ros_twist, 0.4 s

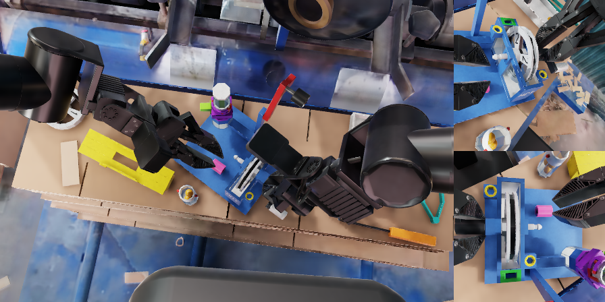R 289 -47 8, 14 26 -96, 88 -48 0, 20. L 326 81 10, -10 -68 -72, -71 56 -43, 20. Camera 148 24 773, 25 4 -97, 16 -99 0

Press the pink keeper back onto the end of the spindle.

right_twist: {linear: {x: 0.000, y: 0.000, z: 0.000}, angular: {x: 0.00, y: 0.00, z: 0.00}}
right_gripper: {position: 0.007}
left_twist: {linear: {x: 0.001, y: 0.040, z: -0.023}, angular: {x: 0.84, y: 0.54, z: 0.43}}
left_gripper: {position: 0.021}
